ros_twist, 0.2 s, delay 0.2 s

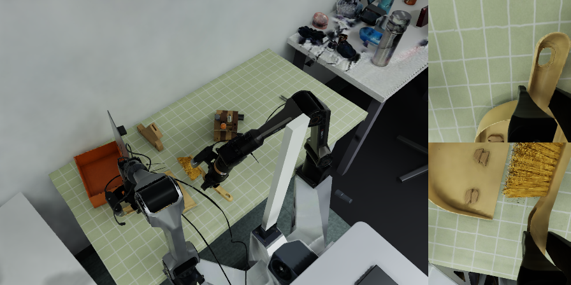R 171 42 94, 27 9 -96, 16 -99 -5, 22. L 273 291 62, 1 10 -100, 100 -6 0, 28. Camera -321 443 1147, 47 -39 -79, -64 -77 0

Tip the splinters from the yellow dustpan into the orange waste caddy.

right_twist: {linear: {x: 0.040, y: 0.000, z: 0.083}, angular: {x: 0.11, y: -0.13, z: -0.14}}
right_gripper: {position: 0.011}
left_twist: {linear: {x: 0.000, y: 0.000, z: 0.000}, angular: {x: 0.00, y: 0.00, z: 0.00}}
left_gripper: {position: 0.017}
